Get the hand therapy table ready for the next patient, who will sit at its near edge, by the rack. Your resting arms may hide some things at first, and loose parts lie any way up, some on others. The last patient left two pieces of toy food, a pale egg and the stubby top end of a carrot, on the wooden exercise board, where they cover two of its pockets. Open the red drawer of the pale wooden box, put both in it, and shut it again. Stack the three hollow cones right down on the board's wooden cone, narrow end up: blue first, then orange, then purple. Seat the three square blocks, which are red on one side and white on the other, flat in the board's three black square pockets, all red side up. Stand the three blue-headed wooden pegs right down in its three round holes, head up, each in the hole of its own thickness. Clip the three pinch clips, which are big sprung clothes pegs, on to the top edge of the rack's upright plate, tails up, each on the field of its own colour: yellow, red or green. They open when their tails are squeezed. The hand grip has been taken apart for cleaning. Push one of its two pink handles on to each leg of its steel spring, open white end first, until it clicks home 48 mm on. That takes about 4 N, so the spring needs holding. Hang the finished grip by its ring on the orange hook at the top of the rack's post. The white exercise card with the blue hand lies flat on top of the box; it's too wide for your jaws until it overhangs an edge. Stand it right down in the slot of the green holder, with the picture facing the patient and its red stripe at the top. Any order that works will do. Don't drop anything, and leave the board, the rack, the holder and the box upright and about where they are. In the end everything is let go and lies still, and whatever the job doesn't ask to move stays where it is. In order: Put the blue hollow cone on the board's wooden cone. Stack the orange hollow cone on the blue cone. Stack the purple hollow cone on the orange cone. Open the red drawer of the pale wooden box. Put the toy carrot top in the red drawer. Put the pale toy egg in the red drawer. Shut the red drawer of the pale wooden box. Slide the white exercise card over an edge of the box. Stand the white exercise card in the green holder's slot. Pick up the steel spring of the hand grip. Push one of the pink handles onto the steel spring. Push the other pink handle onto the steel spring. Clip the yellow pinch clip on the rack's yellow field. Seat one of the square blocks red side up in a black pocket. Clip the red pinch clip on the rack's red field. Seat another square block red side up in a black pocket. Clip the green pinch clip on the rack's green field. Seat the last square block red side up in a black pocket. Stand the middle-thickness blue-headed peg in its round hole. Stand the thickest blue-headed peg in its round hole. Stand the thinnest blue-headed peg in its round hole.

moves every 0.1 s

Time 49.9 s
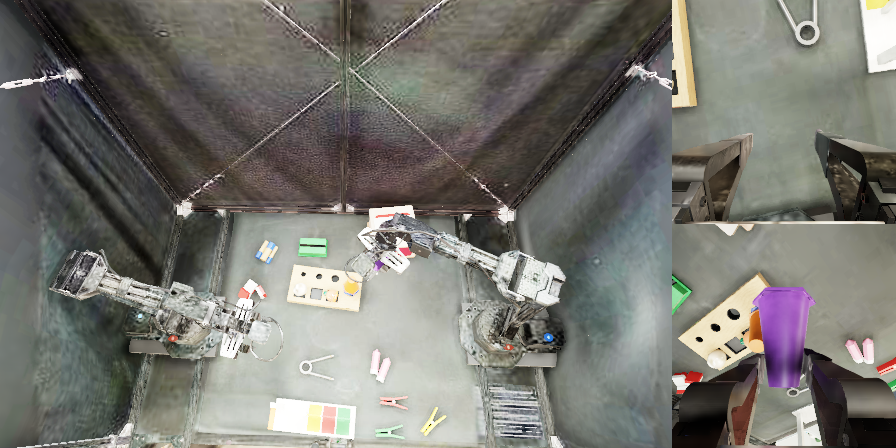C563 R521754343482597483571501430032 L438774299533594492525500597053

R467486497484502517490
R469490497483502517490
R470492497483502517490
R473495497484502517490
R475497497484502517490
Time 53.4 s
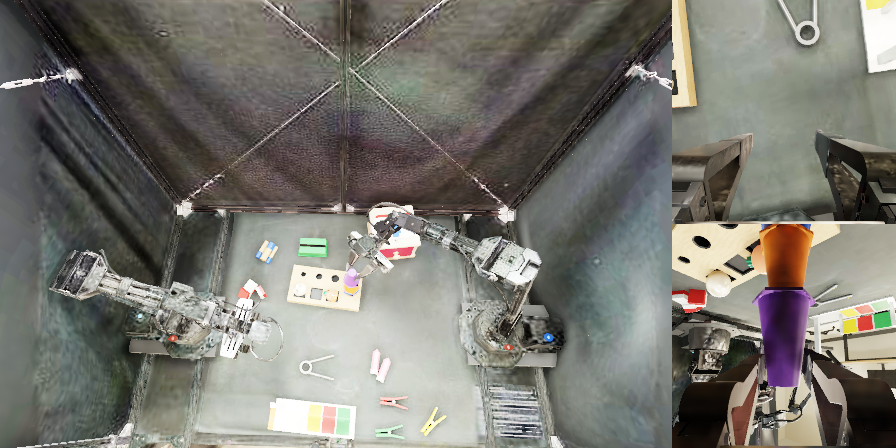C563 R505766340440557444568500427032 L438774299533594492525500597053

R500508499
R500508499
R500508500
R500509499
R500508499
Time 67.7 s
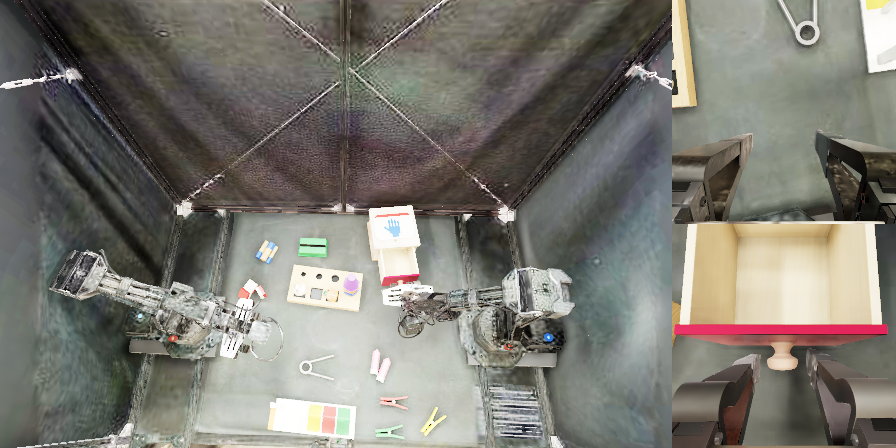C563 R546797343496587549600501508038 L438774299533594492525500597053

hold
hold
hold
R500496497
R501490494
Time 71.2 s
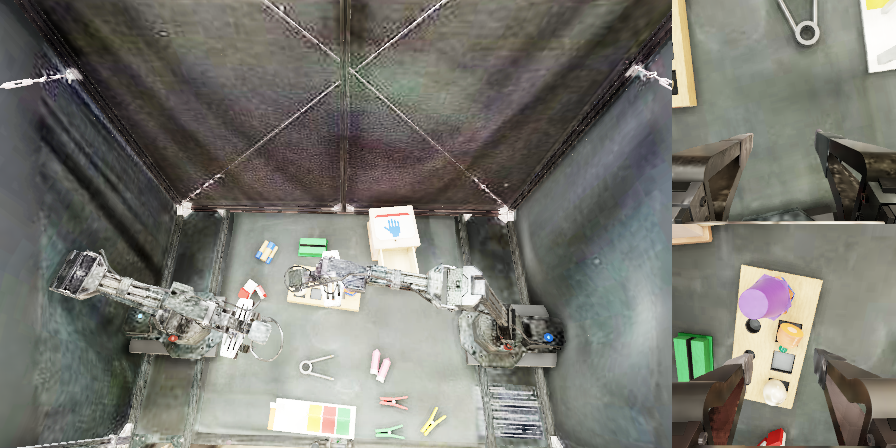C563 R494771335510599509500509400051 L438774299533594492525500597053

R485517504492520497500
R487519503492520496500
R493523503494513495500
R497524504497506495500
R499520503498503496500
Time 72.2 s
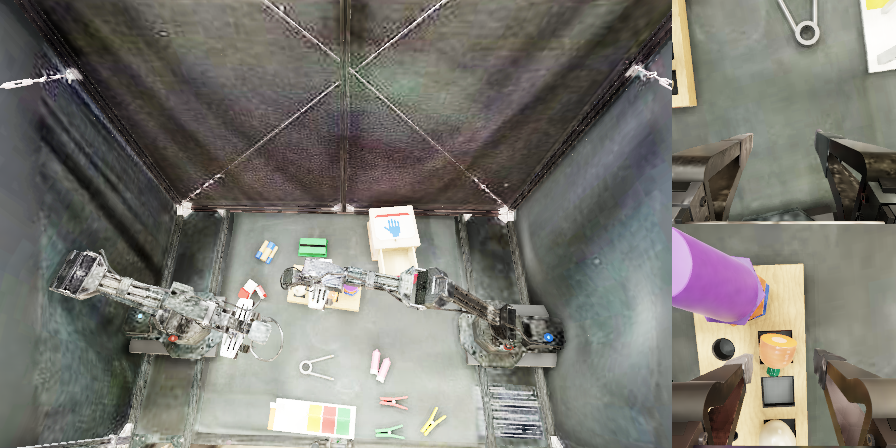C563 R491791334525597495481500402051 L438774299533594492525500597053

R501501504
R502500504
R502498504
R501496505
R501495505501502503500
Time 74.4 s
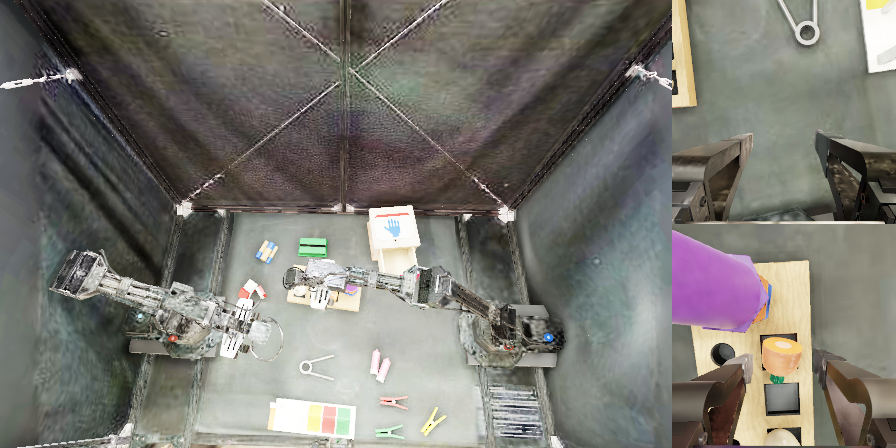C563 R492794335523597496479501402051 L438774299533594492525500597053

R500511500
R500513500
R500516500
R501518499499500497500
R502518500499500497500
R502517500499500497500
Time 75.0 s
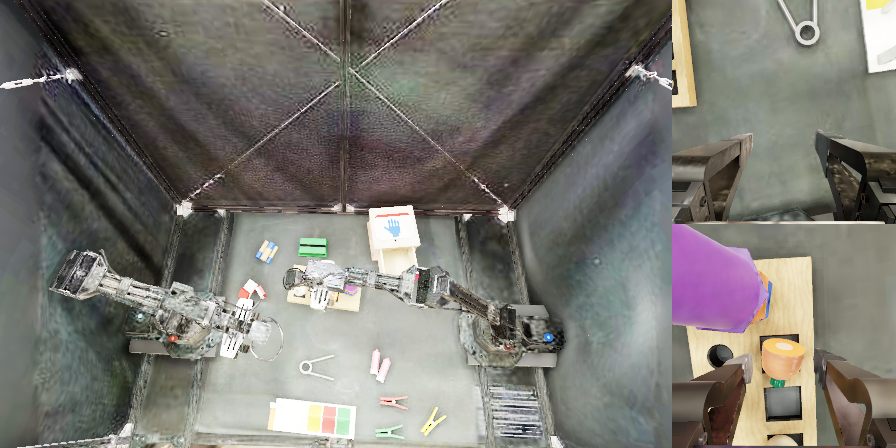C563 R491797335523597496479501402051 L438774299533594492525500597053

R501516500
R501517500
R501514500
R501511500
R501511499
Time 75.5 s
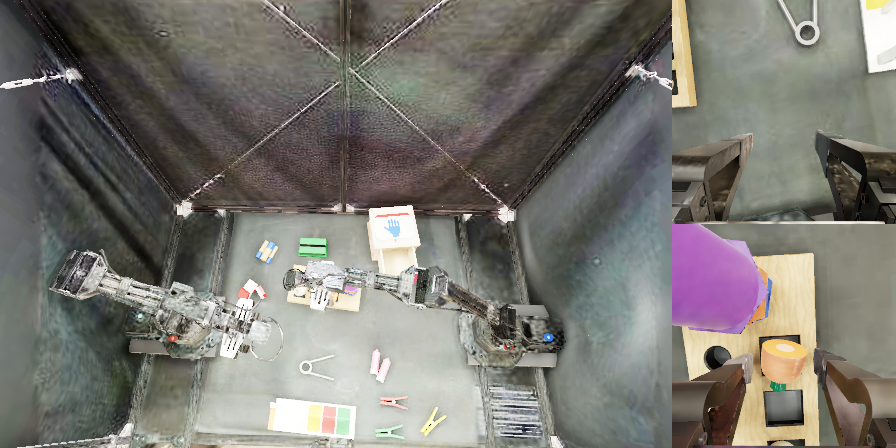C563 R491799335524597496479501402051 L438774299533594492525500597053

R502510500
R502510499
R502509499
R502508499
R501505500
R501503500
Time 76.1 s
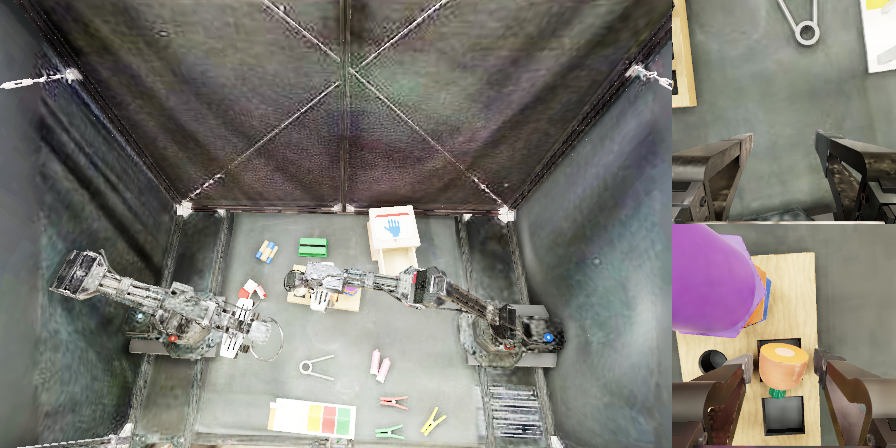C563 R492801335525597495479500402051 L438774299533594492525500597053

hold
hold
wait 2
R500499500500500500460
R500500500500500499460
R499499500500500500463
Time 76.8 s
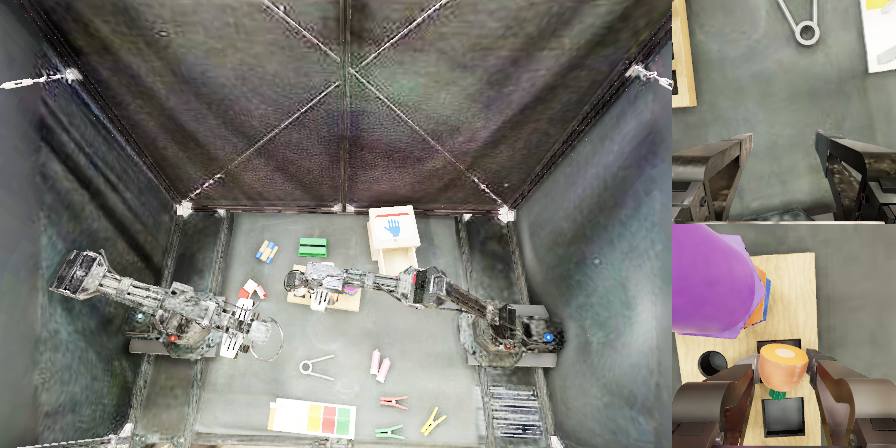C563 R492801335525597495479500402038 L438774299533594492525500597053

R500500500500500500463
R499500501500500500463
hold
hold
hold
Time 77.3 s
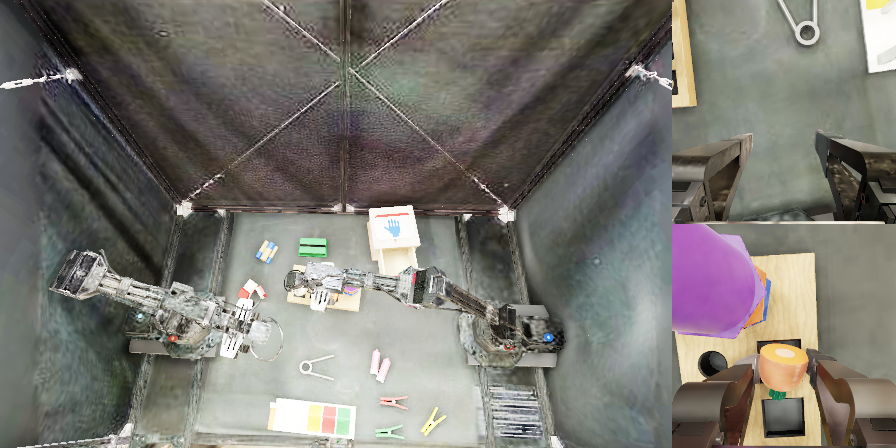C563 R492801335526596495479500402038 L438774299533594492525500597053

hold
R500495500
R500490500
R499480500
R498472500
R499456501501500505490
R499441502502500509490
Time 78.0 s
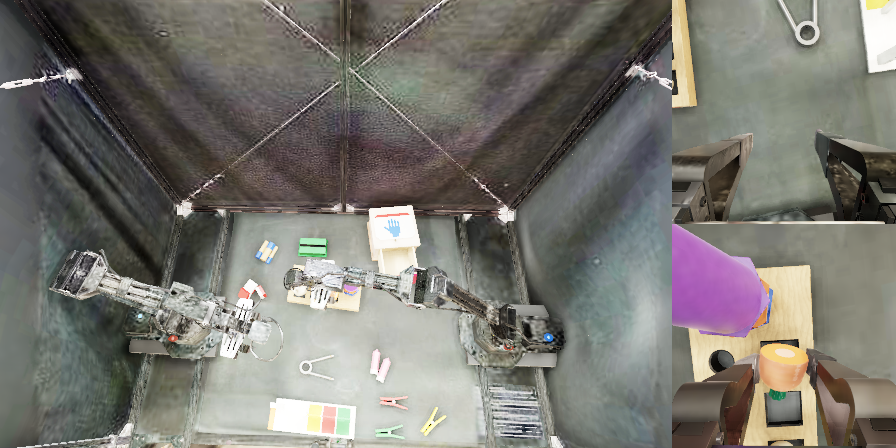C563 R492793335526597495479500402037 L438774299533594492525500597053

R501428504503501513490
R506426505503502513490
R510430507504506514490
R514434509504509514490
R516440511504513515490
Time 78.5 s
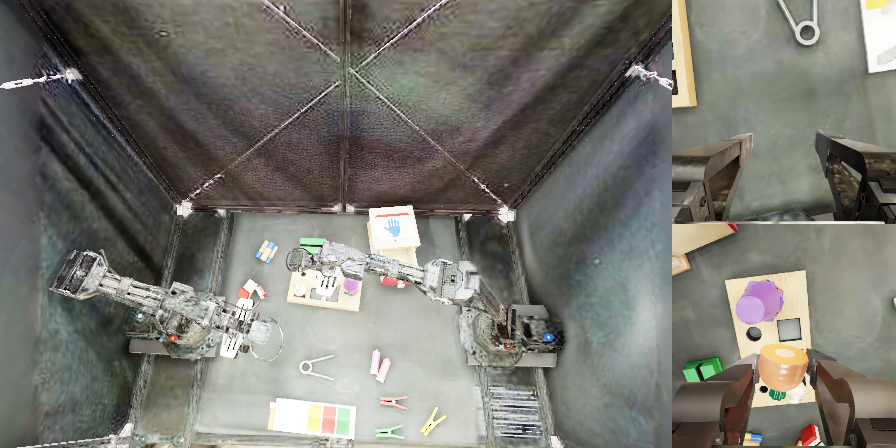C563 R495766338507600499471501404037 L438774299533594492525500597053

R518444512504516515490
R521450513504517515490
R523454514503518514490
R525460515503518513490
R526465516502519512490
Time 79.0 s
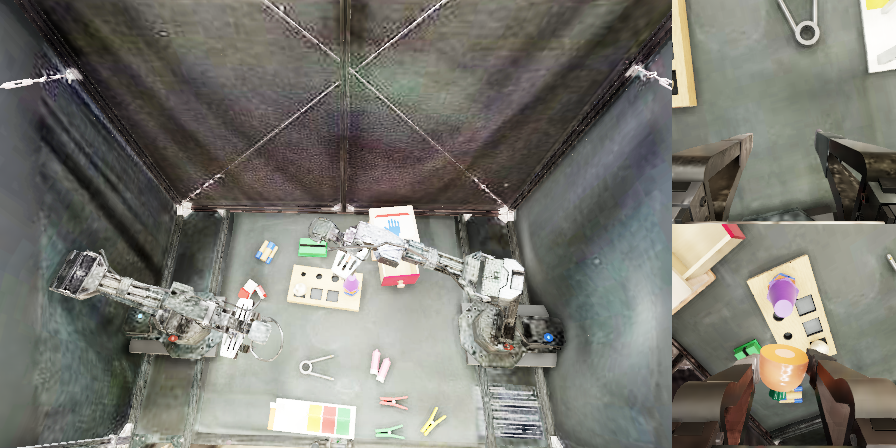C563 R504746344488599505447497416037 L438774299533594492525500597053

R528472517502519511490
R530477519501520510490
R531484519500520509490
R531490519500520508490
R531499519499521506490
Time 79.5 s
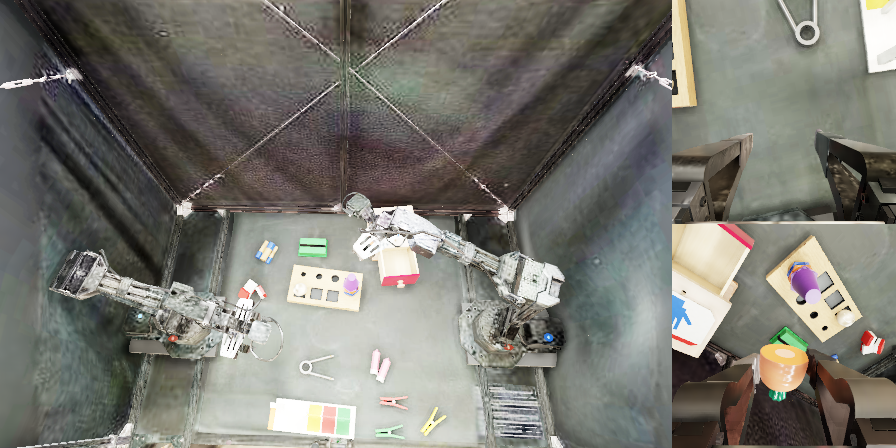C563 R517738352477597511424489436037 L438774299533594492525500597053

R531505519499521505490
R531512518498521503490
R530517518497522503490
R528525516496521501490
R526530515496521500490
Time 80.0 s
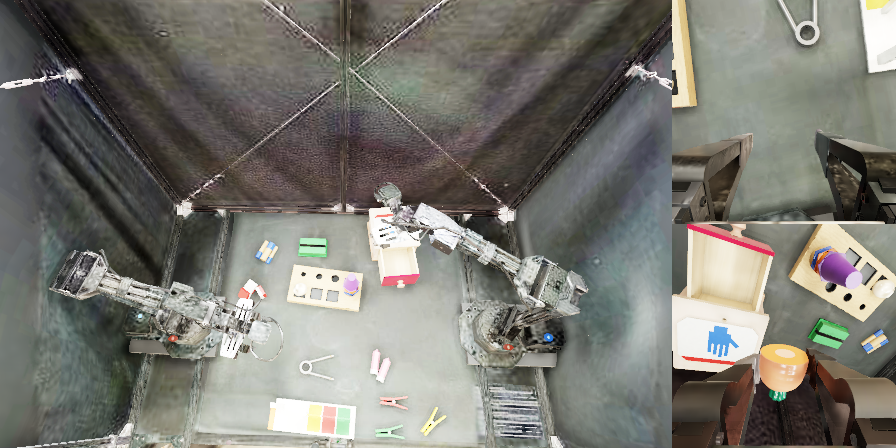C563 R530745359477596515408483465037 L438774299533594492525500597053

R517522509497513499490
R514524508497512499490
R515531508496515498490
R514528507496513498490
R513531505495508495490
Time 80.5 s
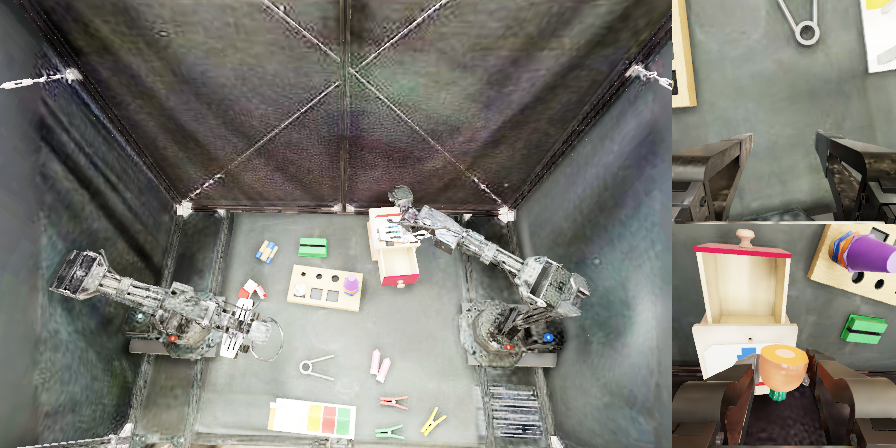C563 R537755363481597514403483485037 L438774299533594492525500597053

R512538504494505492490
R512545504492505490490
R511547502492504489490
R511546500492503489490
R509542498492501490490
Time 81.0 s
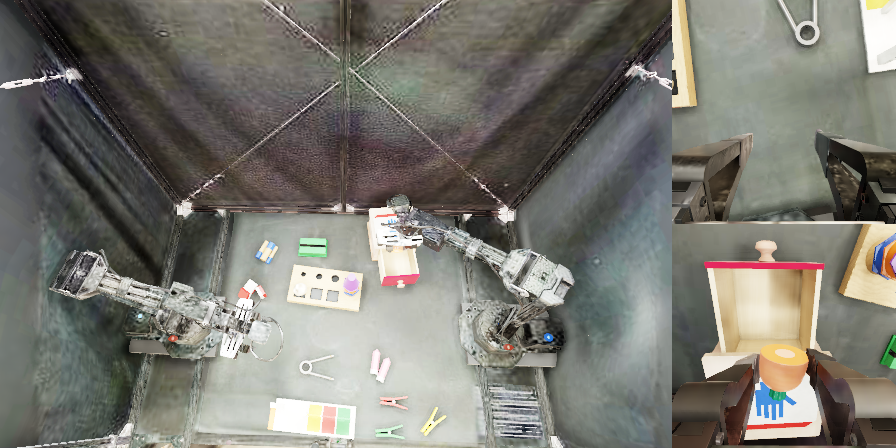C563 R541772363495600504400495491037 L438774299533594492525500597053

R507532498494501492490
R507527498496501495490
R507525497498500497490
R506523498
R505520497
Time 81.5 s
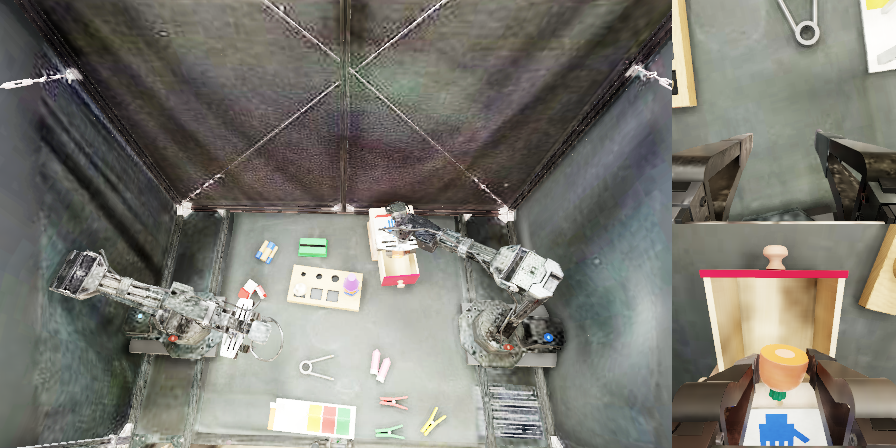C563 R543781363499600500400499492037 L438774299533594492525500597053

R505517498
R505515497
R506516497
R506516497
R506516496
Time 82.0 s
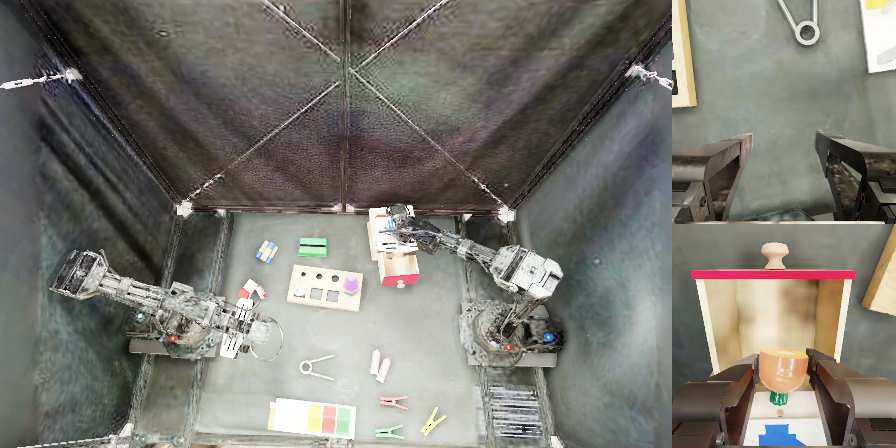C563 R543784363498600501400498492037 L438774299533594492525500597053

R506517496
R506514496
R505512496
R504509498
R503507498
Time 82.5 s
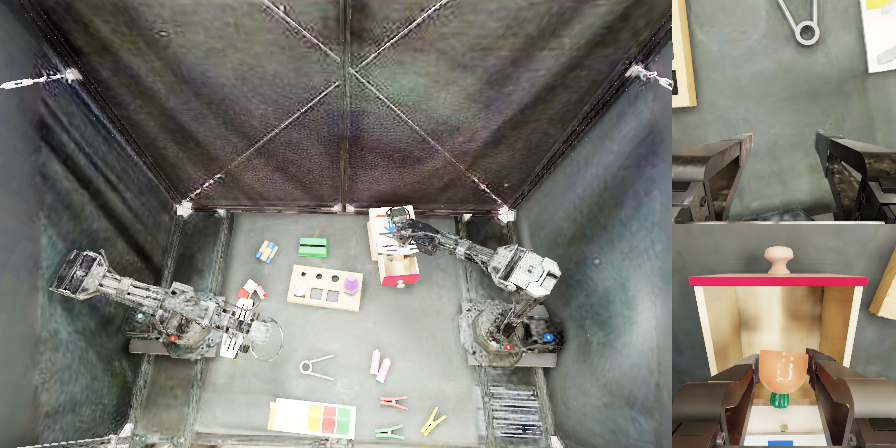C563 R544787362499600500400499492037 L438774299533594492525500597053

R503505498
R503505499
R502504499
R502503500
hold
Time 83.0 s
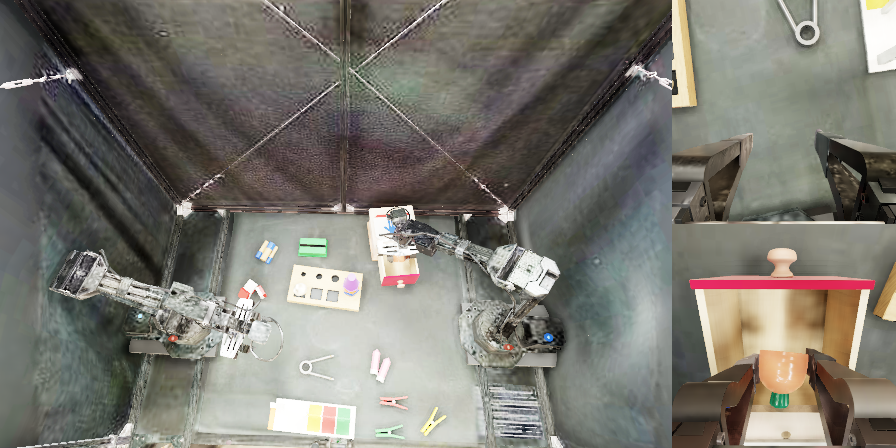C563 R544788362500600499400500492037 L438774299533594492525500597053

hold
R500503500
R500506500
R500506500
R501507500
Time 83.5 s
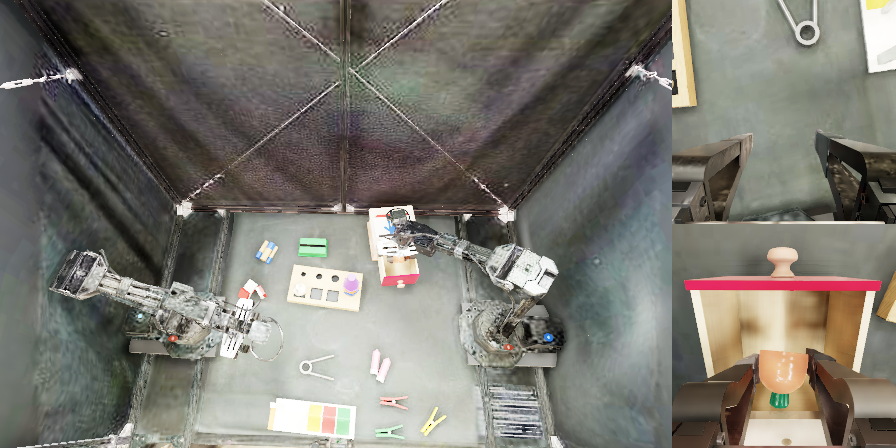C563 R544790362500600499400500492037 L438774299533594492525500597053

R500508500
R500507500
R500507500
R500507500
R500506500
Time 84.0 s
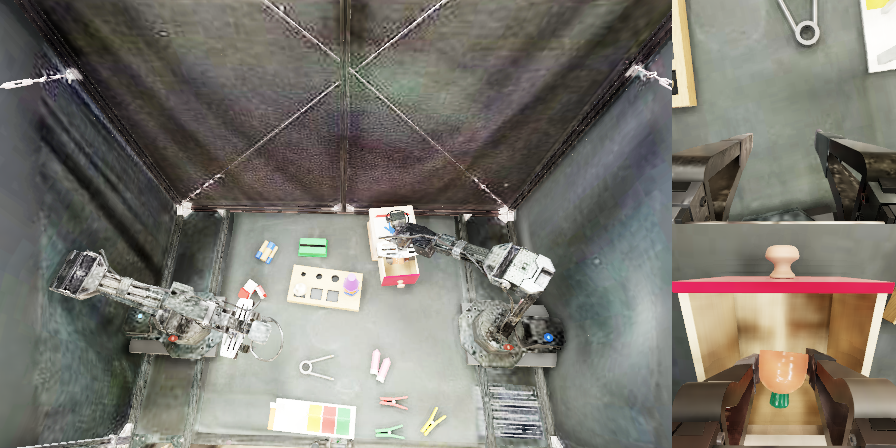C563 R544793362500600499400500492037 L438774299533594492525500597053

R501507499
R500508500
R500507500
R500507500
R500507500
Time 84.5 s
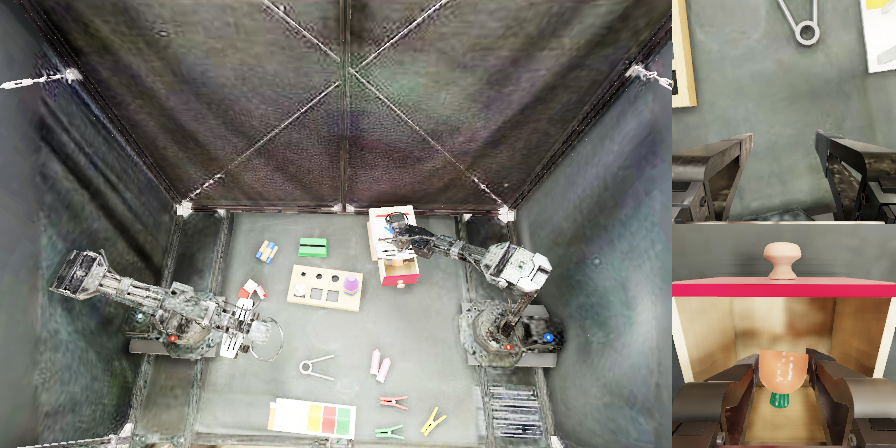C563 R544796362500600499400500492037 L438774299533594492525500597053

R501507500
R500507500
R500508499
R500506500
R500503500
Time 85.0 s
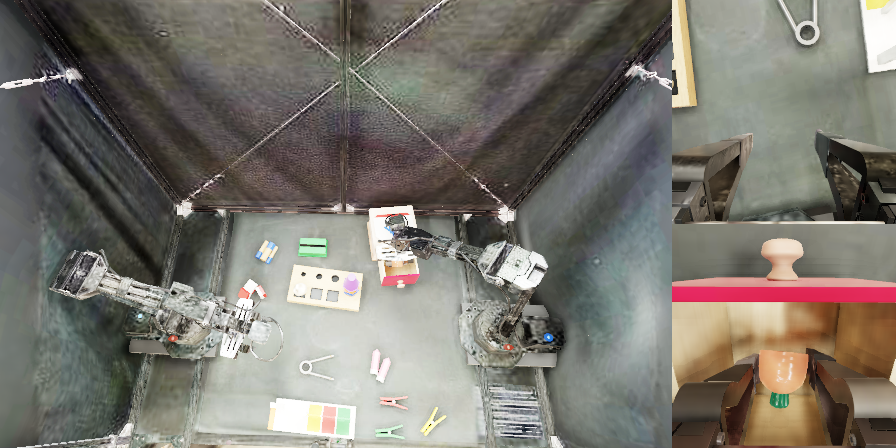C563 R544799362500600499400500492037 L438774299533594492525500597053

hold
hold
hold
R501500500500500500514
R500500499500500500507
R500500500501500500505
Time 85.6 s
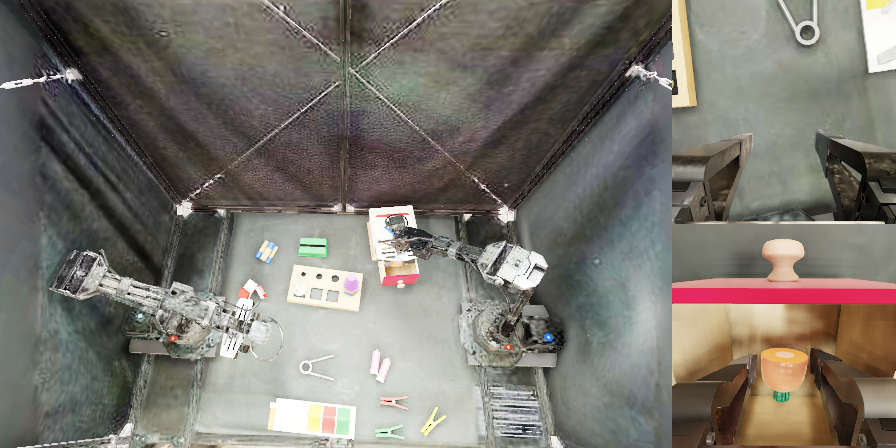C563 R544799362501600499400500492044 L438774299533594492525500597053

hold
hold
hold
R500493500
R500487500
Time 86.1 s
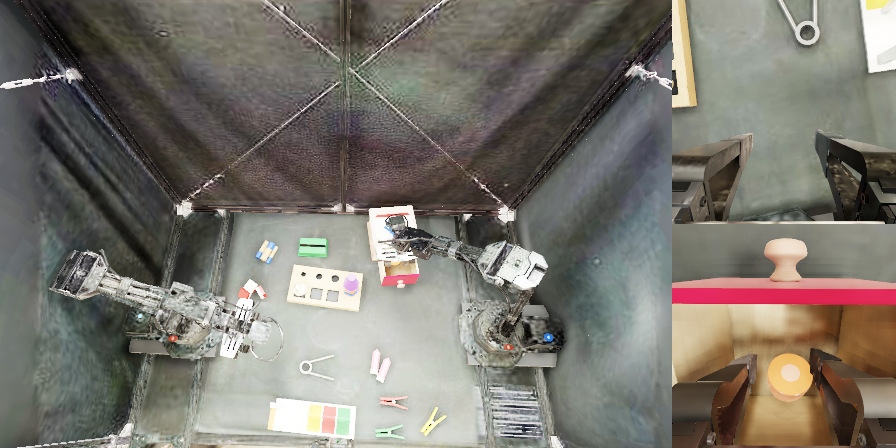C563 R545799361501600499400501492044 L438774299533594492525500597053

R499470501
R497454502
R496445502
R496443502
R492444502504504506509
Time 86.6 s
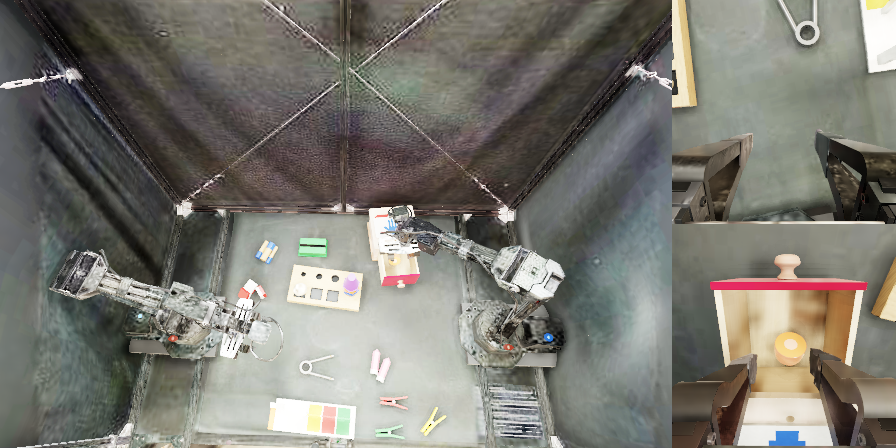C563 R545781361501600499400501493045 L438774299533594492525500597053

R489445502506507511509
R481454499505513512506
R475463496502517511500
R466471492500516509500
R460475490499514508500
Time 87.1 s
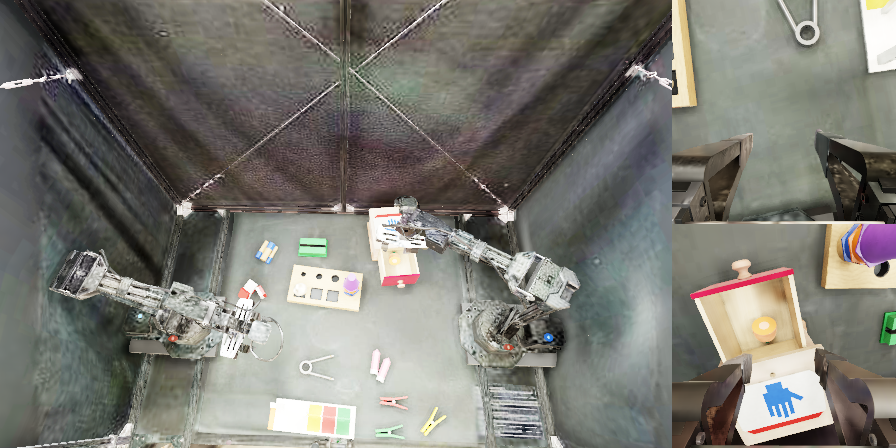C563 R537765360488599505402488517052 L438774299533594492525500597053

R461479490499511507500
R460485491498510506500
R458488490497508506500
R456490489497508505500
R467492491498505504500
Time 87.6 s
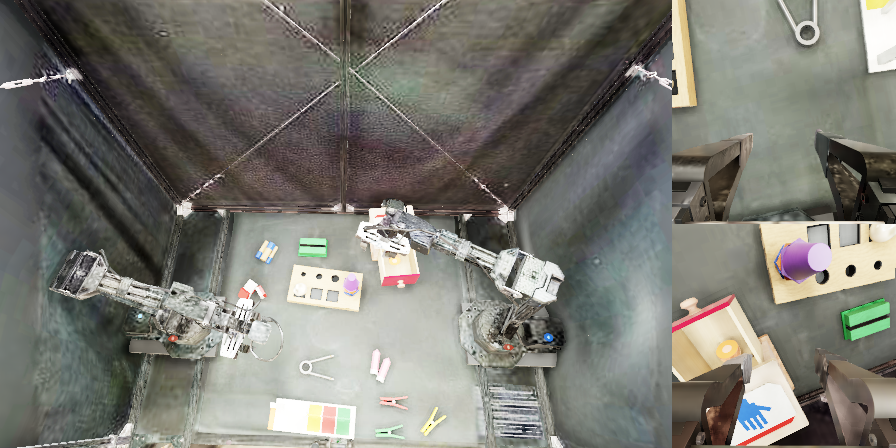C563 R521760357481598504408481533052 L438774299533594492525500597053

R467495490498504503500
R462495490498506504500
R456496488497506504500
R467495490498504504500
R468496491498504504500
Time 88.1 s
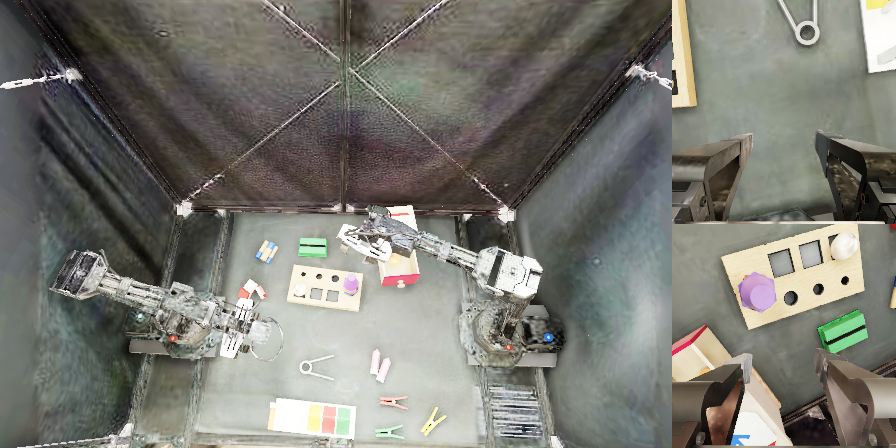C563 R507760353478597502412479542052 L438774299533594492525500597053

R463497491497506504500
R456499487496507504500
R468499489497504503500
R468499489497504503500
R463500490497506504500
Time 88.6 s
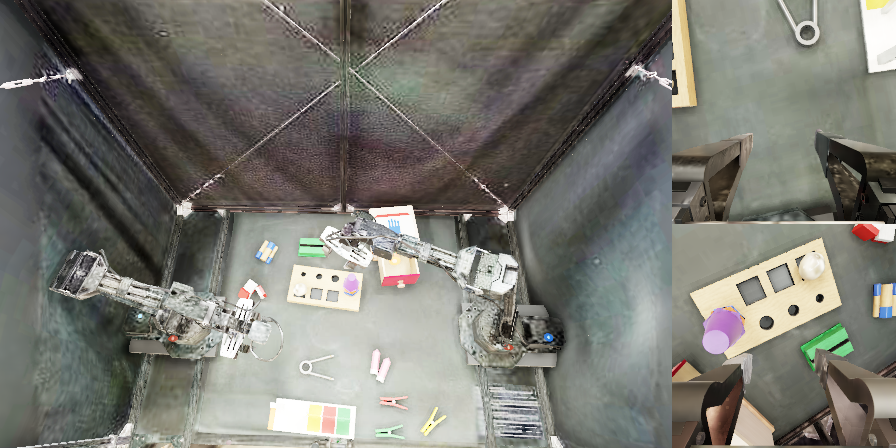C563 R493762351474597499418479553052 L438774299533594492525500597053

R458504488496508504500
R469501488497505503500
R469502488497506503500
R466505489496508503500
R461509487495510503500
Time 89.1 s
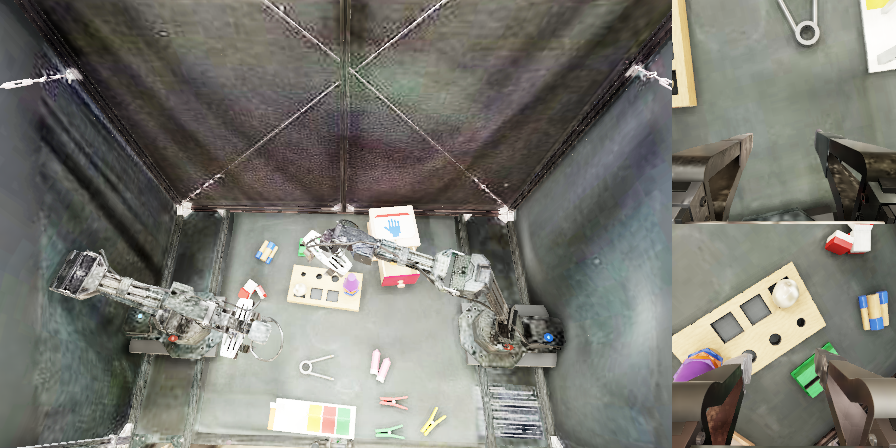C563 R479767348472596497427481565052 L438774299533594492525500597053

R471504489497506503500
R472507488495508503500
R469510488494511503500
R473512489494511502500
R476514488493512501500
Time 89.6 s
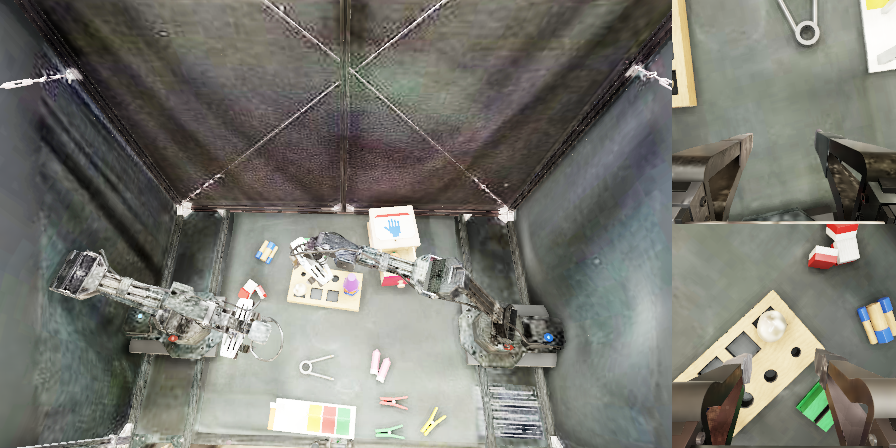C563 R467775344470595493440486579052 L438774299533594492525500597053

R478518488492515499500
R484522491493512498500
R491521492495507497500
R494516492497504498500
R495512493498503499500
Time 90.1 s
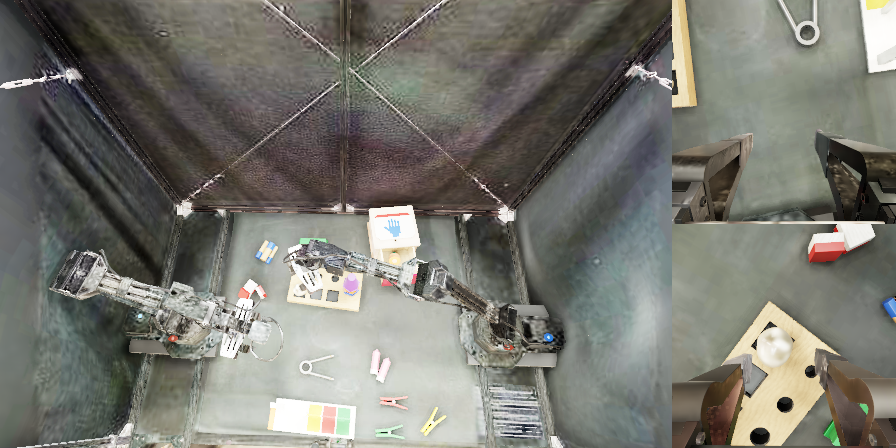C563 R464788343475596489453497588052 L438774299533594492525500597053

R495505493498502500500
R496503493
R497502494
R499501495
R500500495
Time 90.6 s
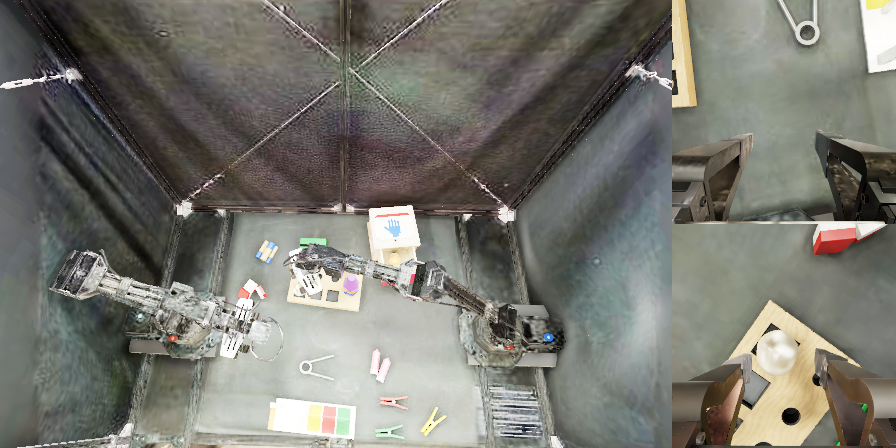C563 R464794342476596488455499589052 L438774299533594492525500597053

R499497495
R498494495
R498493495
R497489496501498503500
R497485496501498503500
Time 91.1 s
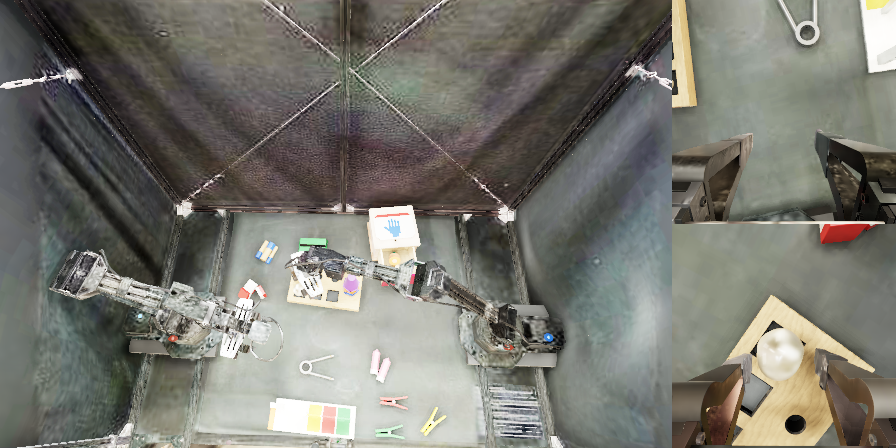C563 R465798342477597488455500589052 L438774299533594492525500597053

R497484496501498503500
R497483496501499503500
R496483496501499503500
R495481496501499503500
R496485496501498503500
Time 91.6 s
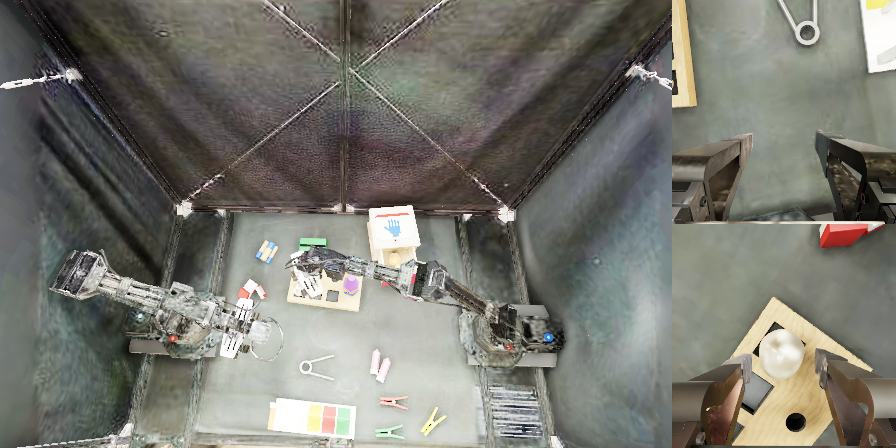C563 R464796341476596488454499589052 L438774299533594492525500597053

R497489497
R497493500
hold
hold
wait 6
R500503500499500499500
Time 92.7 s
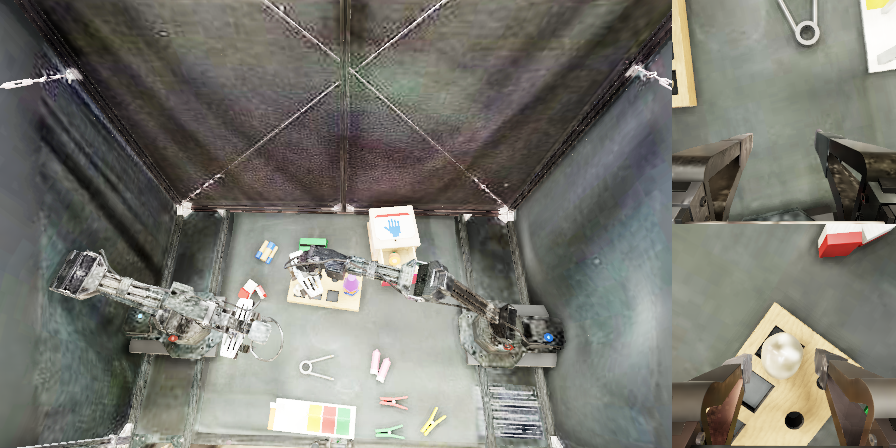C563 R464794341474596489453498588052 L438774299533594492525500597053

R500507499
R501508500
R502514499
R502517499
R503516499499501497500
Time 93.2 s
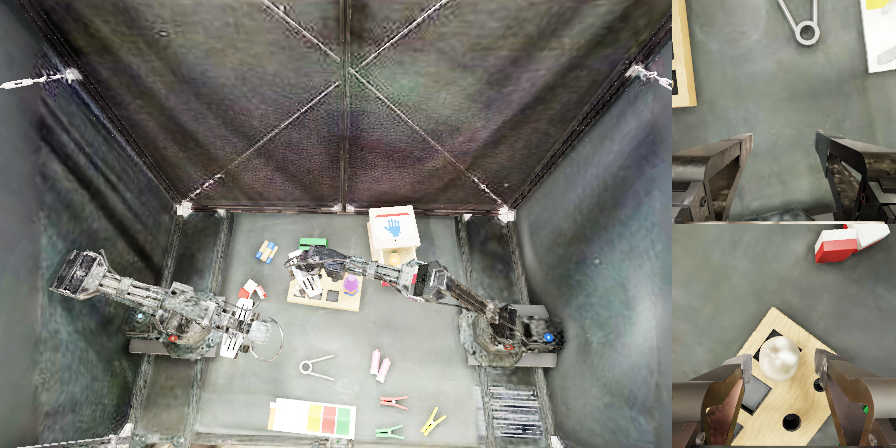C563 R463793341473596489453497588052 L438774299533594492525500597053

R504519499499500496500
R504520498499500496500
R503517498499500497500
R502515499
R503517498499500497500
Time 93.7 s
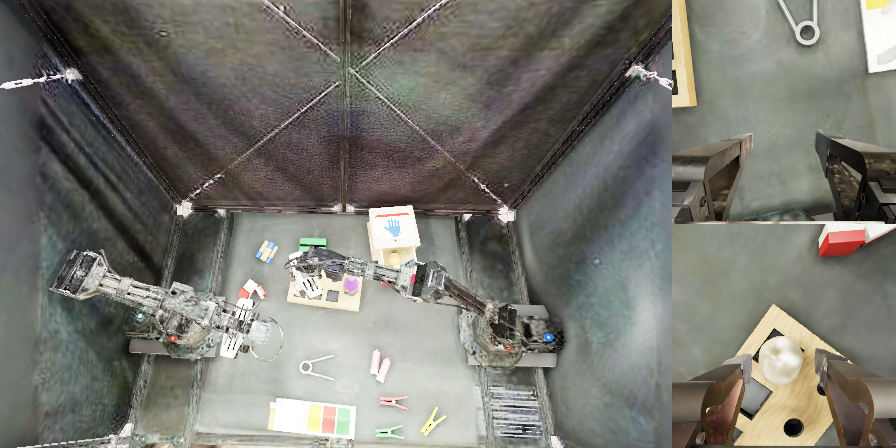C563 R463796341474596488453498588052 L438774299533594492525500597053

R503517499499501497500
R503517498499500497500
R503517499499500497500
R502516499
R502512498
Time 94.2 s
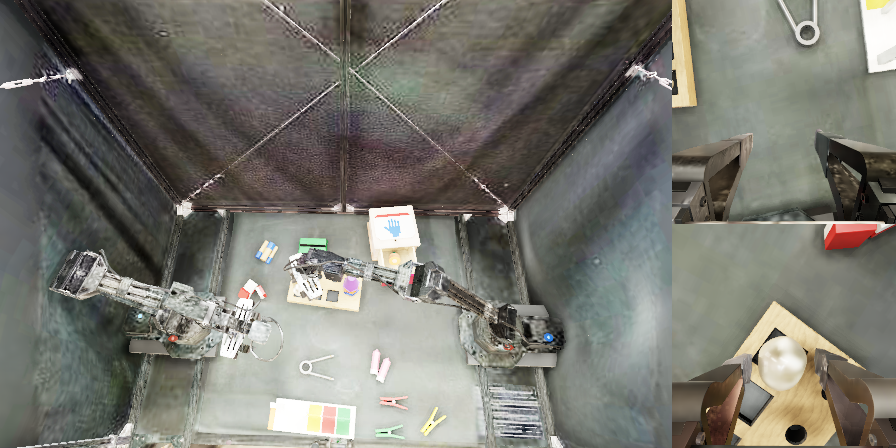C563 R463800341476596488453499588052 L438774299533594492525500597053

R502510498
R502510499
R502510498
R502509499
R502508498
R502504500
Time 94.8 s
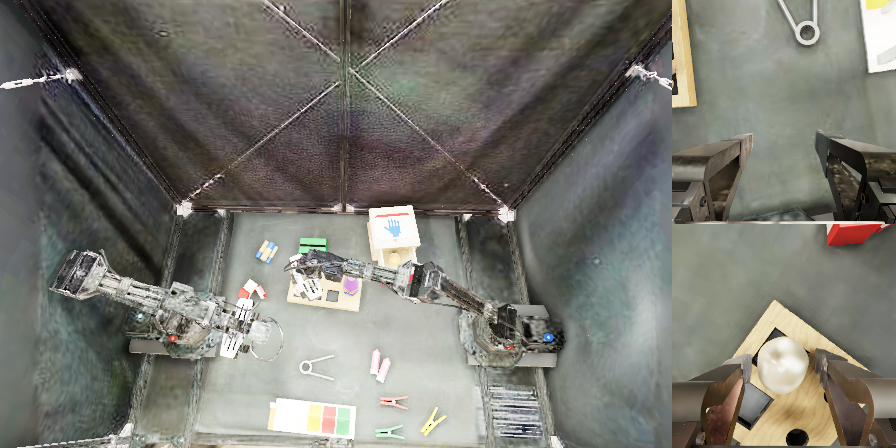C563 R464801341477596488453500589052 L438774299533594492525500597053

R501502498
R500502499
R501502500
R501501500500500500460
R500500500500500500460
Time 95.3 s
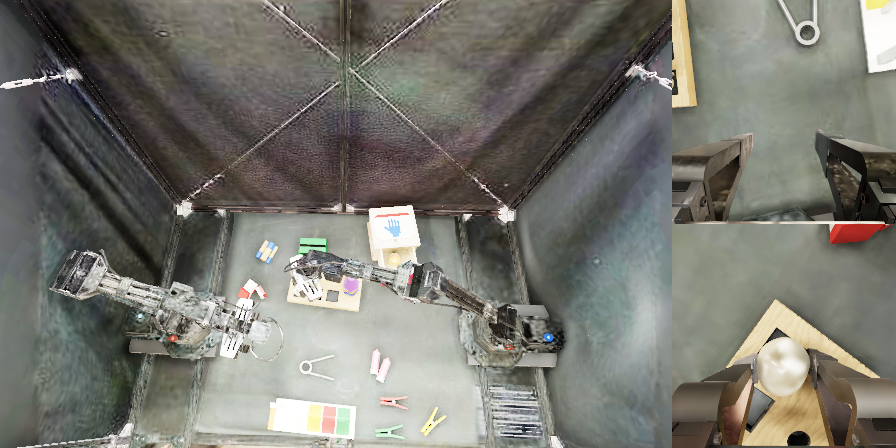C563 R464802341477597487453500588039 L438774299533594492525500597053

R500499500500500500461
R500498500500500500462
R500499500500500500463
R500499500500500500463
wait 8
R500494500
R499490500
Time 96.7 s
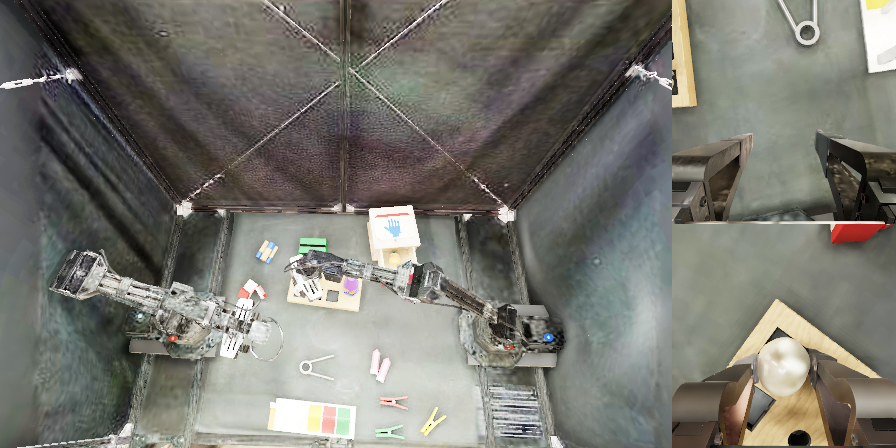C563 R464802340478597487453501588038 L438774299533594492525500597053

R499480500
R498473501
R501456502501498501490
R504441503502495501490
R512435506504488501490
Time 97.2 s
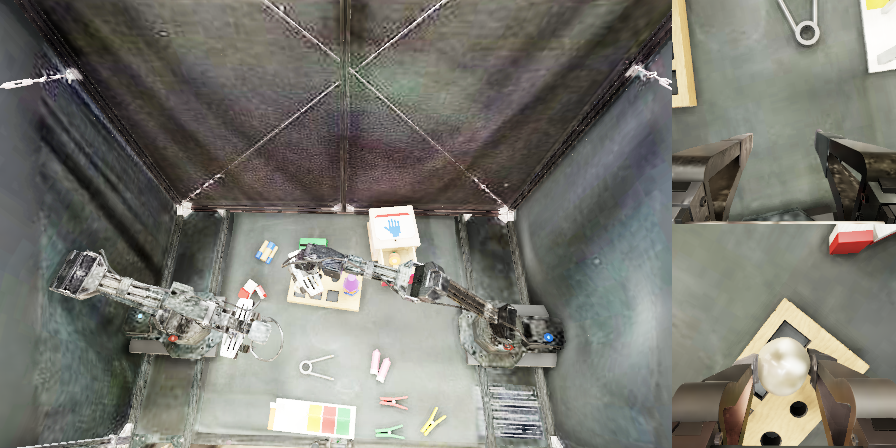C563 R466789340481597486449502586038 L438774299533594492525500597053

R520437508505482501490
R533444512505480501490
R542448516505480501490
R545460519504485500490
R544473518504488499490
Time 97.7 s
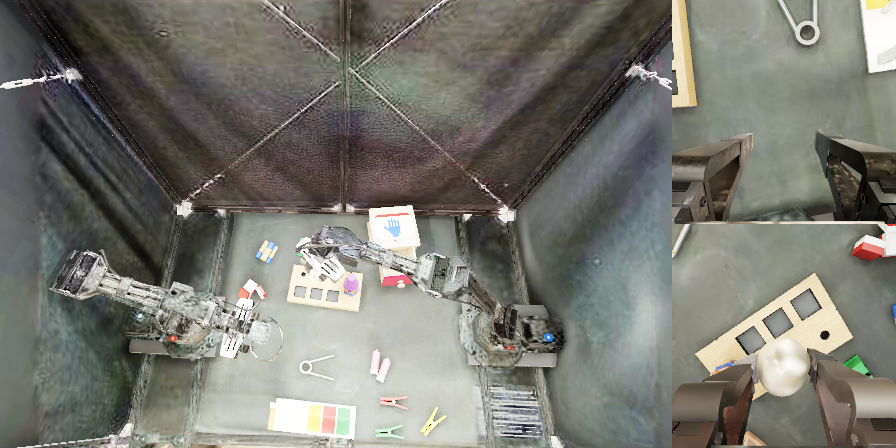C563 R481768342486598487425498566038 L438774299533594492525500597053

R541479515503489499490
R528487511502493499490
R529490512502494500490
R535492513503492499490
R540489515503491499490
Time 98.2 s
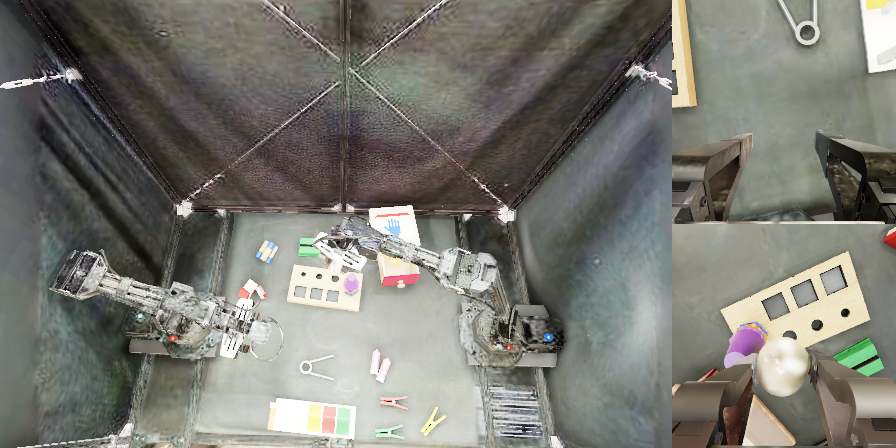C563 R495762345490599488415497553038 L438774299533594492525500597053

R529492514503494500490
R529497513502494500490
R534499512503492499490
R541498514503491499490
R530499513502494499490
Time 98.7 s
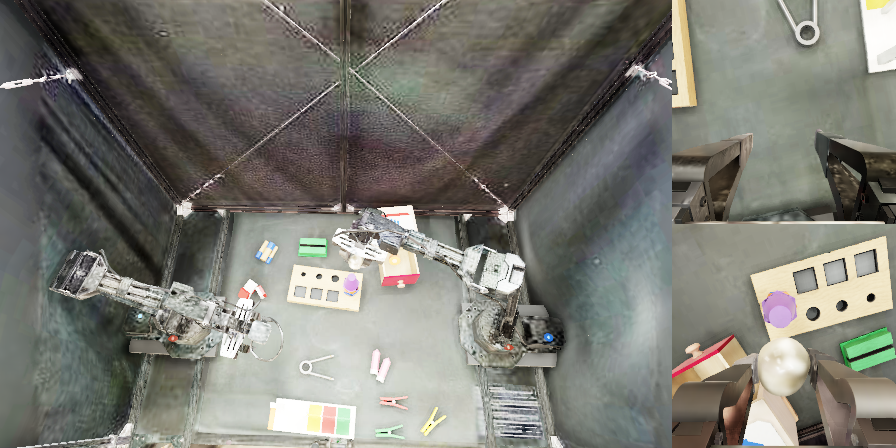C563 R509759349492599490408497540038 L438774299533594492525500597053

R531502512502493499490
R535505512503491499490
R541507514503490499490
R530506513502494499490
R530510511503492498490
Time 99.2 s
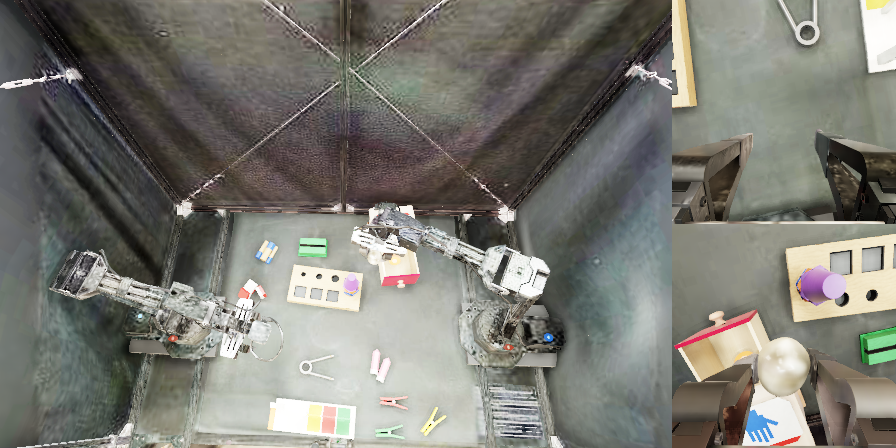C563 R523760352495600493403497526038 L438774299533594492525500597053

R534514511503488498490
R537515513504488498490
R536521513504486498490
R535527511504483497490
R524522508503488498490
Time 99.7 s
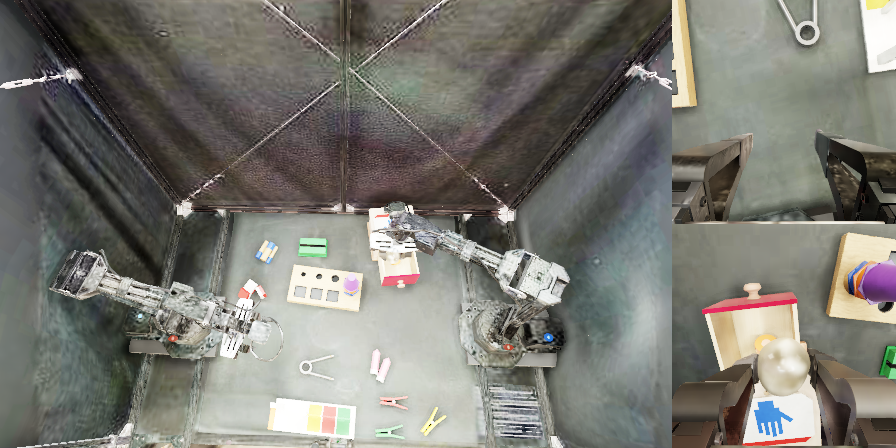C563 R537766355499600497400499502038 L438774299533594492525500597053

R518527506502493498490
R516534503502494499490
R514536503502494499490
R511526504501497499490
R508522503
